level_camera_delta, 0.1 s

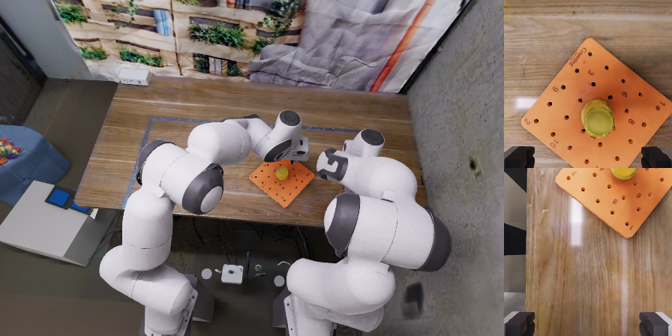R 368 1047 510, -1 100 0, 8 0 100, 76. L 134 1078 602, 0 100 1, 100 0 -6, 78. Camera 1222, 1 88 47, 100 -2 0

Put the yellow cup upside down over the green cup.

R500500500500500500502 L495494495499500500499
